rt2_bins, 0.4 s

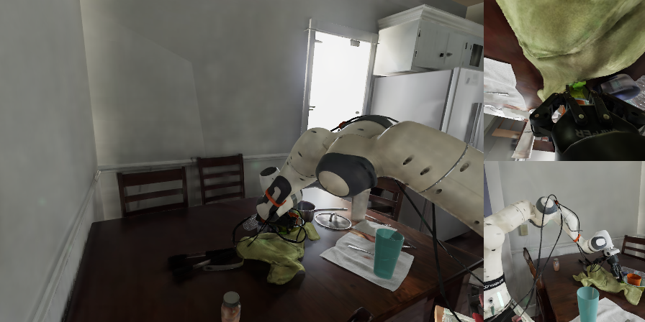R 642 -365 47, -5 -43 -90, 99 8 -9, 38. Camera 200 552 586, 59 -78 -21, -79 -61 3

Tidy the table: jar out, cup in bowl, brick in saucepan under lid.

0 128 127 124 127 128 128 144
